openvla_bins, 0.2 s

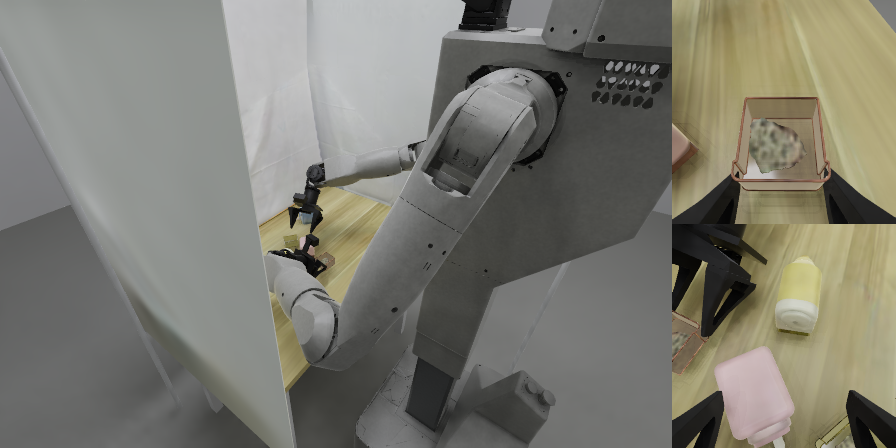R -128 14 1234, -25 95 -18, -94 -20 29, 77. L -61 144 1167, 61 12 79, 69 41 -59, 52. Base. Head 0 64. Camera 826, 0 -83 -57

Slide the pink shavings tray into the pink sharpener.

132 129 132 128 106 112 219 128 128 128 128 128 128 120 128 128 128 128 128
